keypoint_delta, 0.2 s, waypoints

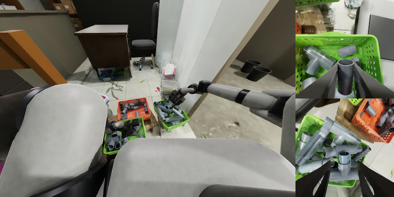R 188 490 421, -42 91 0, -68 -31 67, 51. L -85 593 230, 59 81 2, 16 -9 -98, 29. Base. Camera 700, 1 72 69, 100 -1 0

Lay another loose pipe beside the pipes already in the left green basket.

R501501501501501496495498502 L501524495495503528504497472 B500500500
